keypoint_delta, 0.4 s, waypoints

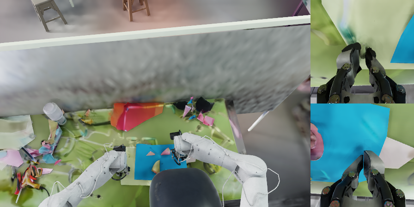R 121 1257 353, -1 100 1, 99 1 17, 0. L -213 1252 267, 0 100 0, 100 0 1, 8. Camera 1271, -2 87 50, 100 2 0

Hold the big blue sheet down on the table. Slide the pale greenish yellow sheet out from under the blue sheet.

R500505499500499500500499500 L487500499492499501507499501
